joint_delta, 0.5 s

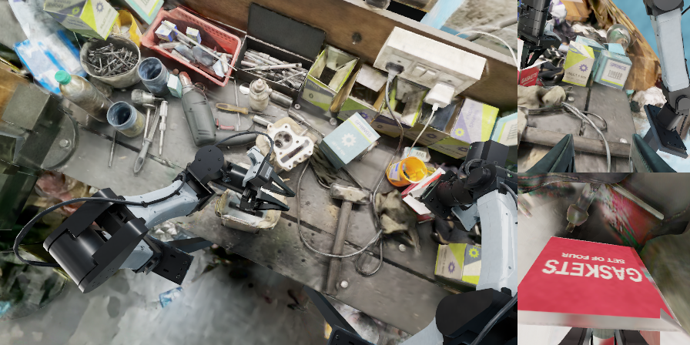R joints 2 130 110 -71 -2 111, 438 -287 60, 0 4 -100, -95 32 1, 16. L joints -20 95 31 64 69 -21, 264 48 190, 2 -100 0, -93 -2 36, 34. Camera 184 74 844, 17 8 -98, 42 -91 0

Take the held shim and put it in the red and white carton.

R501501497503501501515 L500500500500500500501
